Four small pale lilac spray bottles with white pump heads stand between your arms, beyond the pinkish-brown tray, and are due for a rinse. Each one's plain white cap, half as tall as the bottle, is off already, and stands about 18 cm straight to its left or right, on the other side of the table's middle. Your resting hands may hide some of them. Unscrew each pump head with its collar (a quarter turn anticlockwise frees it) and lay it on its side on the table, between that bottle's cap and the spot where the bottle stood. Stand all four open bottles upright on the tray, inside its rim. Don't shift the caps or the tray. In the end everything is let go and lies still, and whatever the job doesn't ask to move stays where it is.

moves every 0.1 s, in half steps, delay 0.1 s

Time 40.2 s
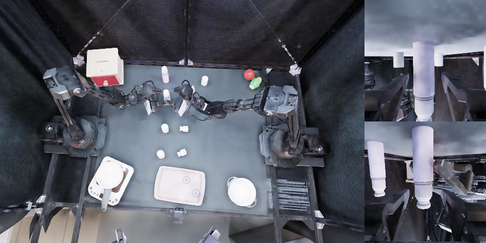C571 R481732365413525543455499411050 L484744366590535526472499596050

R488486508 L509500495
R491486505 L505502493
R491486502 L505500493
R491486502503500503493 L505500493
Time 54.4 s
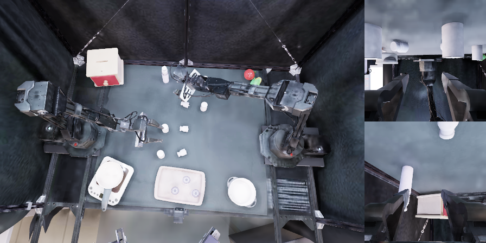C571 R493730375437570535455504411050 L479736320592538493508499600050

R502504520505506512500 L493506563499484501500
R505508520504504510500 L493508561497484503500
R502510520507504510500 L493508569497482503500
R502508526507506513500 L492508589499478501500
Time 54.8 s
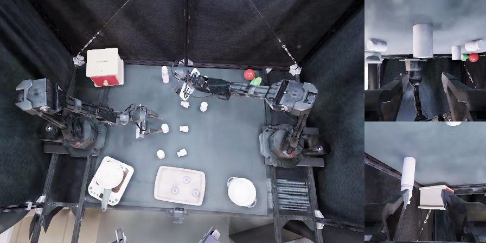C571 R491729377432562539453504412050 L477736332592538502498499600050

R505512520504506507500 L497506565499484501500
R505512520502506509500 L500506562499486501500
R503512521505506512500 L500506571499484499500
R502510526507506513500 L496506590499478499500
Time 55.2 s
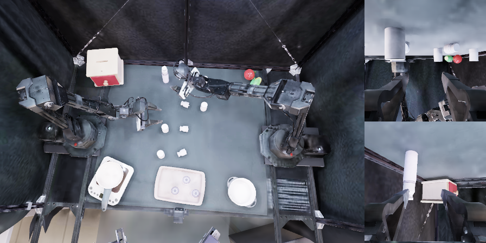C571 R489728380428555542451504413050 L476737343592539510489499599050

R505512520502504509500 L499502564499486499500
R506510519502504509500 L499502561499486499500
R506510521505504512500 L500504571500484500500
R503512524507504513500 L498504586499480499500
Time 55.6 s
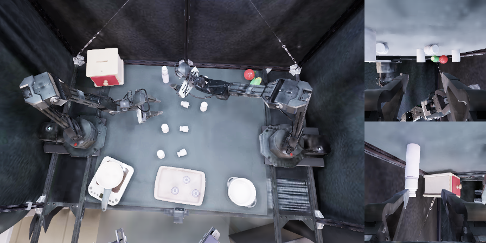C571 R488727383425548545450503413050 L475738354591538519480499598050

R503510524507504513500 L495504592499480499500
R505510526505504514500 L493506593499482499500
R505510523504504513500 L495504583499484499500
R506510524504504513500 L492504586499482499500
